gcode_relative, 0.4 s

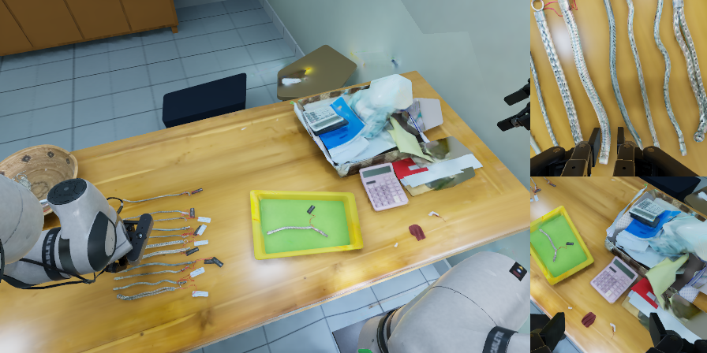R 306 -629 392, 36 31 -88, 63 -78 -2, 89. L 423 254 15, 0 1 -100, -91 41 0, 23. Camera 2 1 862, 55 -18 -82, -32 -95 0

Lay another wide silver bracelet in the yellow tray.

T2 G91 G1 X0.5 Y-0.5 Z-0.1 A0.0 B0.0 C0.0 S22.1
